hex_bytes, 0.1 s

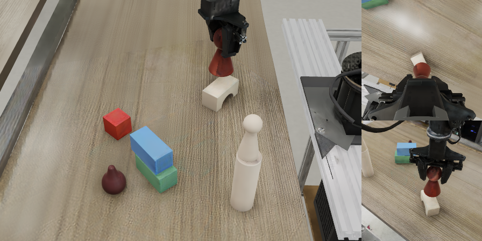R 63 349 534, -2 100 0, -41 -1 91, 30. Camera 460, 0 69 72, 100 0 0

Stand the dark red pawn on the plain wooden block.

8038018187FE8097FF99E
